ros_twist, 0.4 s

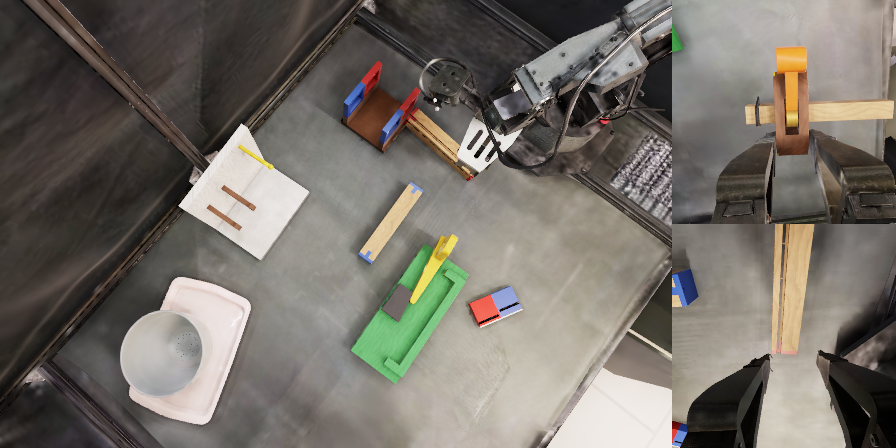R 72 -308 81, -1 0 -100, 4 -100 0, 34. L -180 153 126, 1 -6 -100, -99 15 -1, 24. Camera 97 35 766, 12 -14 -98, -77 -64 0

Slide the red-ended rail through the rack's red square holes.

right_twist: {linear: {x: 0.002, y: 0.005, z: 0.003}, angular: {x: 0.01, y: -0.01, z: 0.00}}
right_gripper: {position: 0.033}
left_twist: {linear: {x: 0.000, y: 0.000, z: 0.000}, angular: {x: 0.00, y: 0.00, z: 0.00}}
left_gripper: {position: 0.000}
